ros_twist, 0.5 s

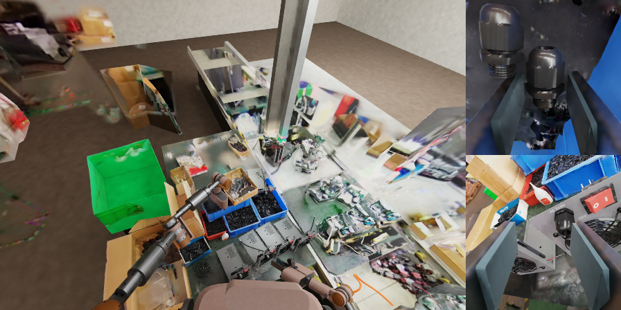R 325 -132 199, 56 72 -41, 45 -68 -57, 35. L 647 174 140, 0 -1 -100, -71 -70 1, 29. Camera -60 61 1315, 70 3 -71, 5 -100 0

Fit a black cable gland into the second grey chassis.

right_twist: {linear: {x: 0.000, y: 0.000, z: 0.000}, angular: {x: 0.00, y: 0.00, z: 0.00}}
right_gripper: {position: 0.035}
left_twist: {linear: {x: 0.000, y: 0.000, z: 0.001}, angular: {x: -0.01, y: 0.00, z: 0.01}}
left_gripper: {position: 0.013}
